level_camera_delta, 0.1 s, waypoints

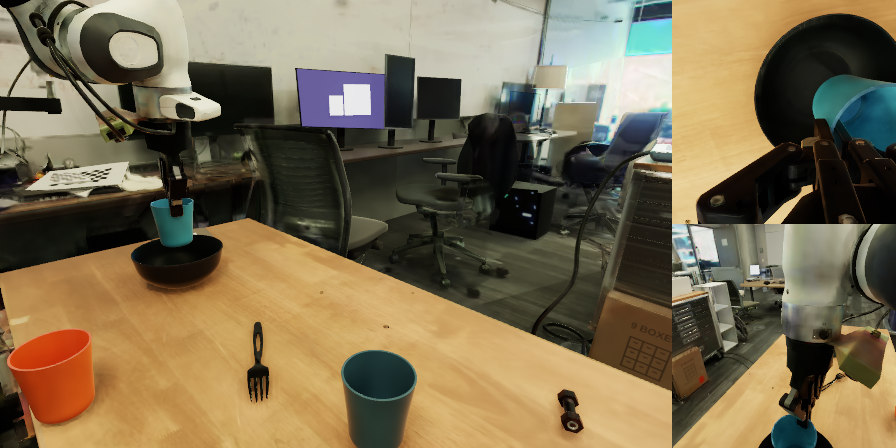R -296 194 688, -7 99 11, -52 -13 84, 3. Camera 351, 0 31 95, 100 -1 0

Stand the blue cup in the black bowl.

R500547496500500499498
